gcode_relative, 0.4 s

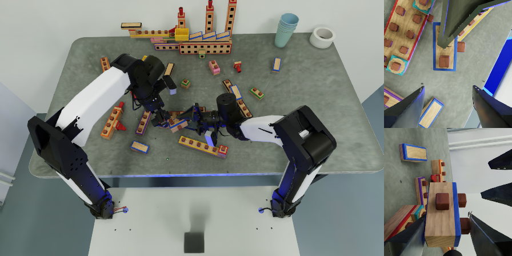R 285 39 122, 8 96 -25, 14 24 96, 43. L 264 99 171, -7 -24 -97, -89 -42 17, 52. Camera -125 -9 823, 48 1 -88, -1 -100 -1

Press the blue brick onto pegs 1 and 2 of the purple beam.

T1 G91 G1 X-8.1 Y7.2 Z-5.5 A-1.3 B-1.6 C2.2 S0.0
